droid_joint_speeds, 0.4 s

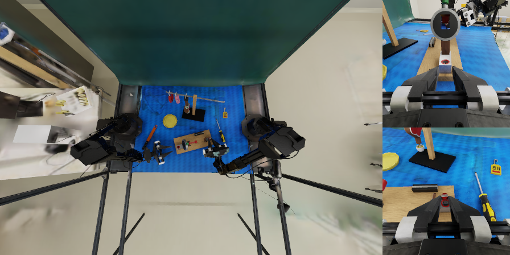R joints 44 29 18 -52 88 144, -97 -124 80, 87 24 -44, 26 -97 -2, 11. L joints -61 32 50 -78 -82 7, -160 143 60, 27 -96 -10, -96 -28 0, 20. Camera -158 7 802, 20 0 -98, 1 -100 0

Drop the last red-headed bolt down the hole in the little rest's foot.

[0.00, 0.03, 0.00, 0.00, -0.01, 0.02, 1.00, 0.00, 0.00, 0.00, 0.00, 0.00, 0.00, 0.69]
